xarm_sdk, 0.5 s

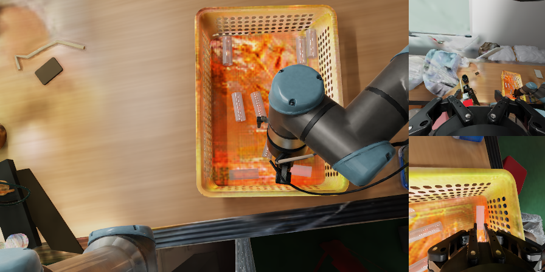R 279 71 25, -29 8 -95, -92 26 30, 21. L 258 619 707, 47 -4 -88, 0 -100 4, 88. Camera 220 114 906, 17 12 -98, -14 -98 -15
right.set_servo_cartesian([279.2, 70.8, 24.6, 162.6, 0.0, -105.9])
right.set_gripper_position(200)
left.set_servo_cartesian([257.6, 618.6, 706.8, 177.2, -27.9, 1.3])
left.set_gripper_position(850)

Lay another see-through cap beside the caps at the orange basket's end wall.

right.set_servo_cartesian([286.7, 69.4, 59.0, 163.0, -0.2, -105.9])
right.set_gripper_position(0)
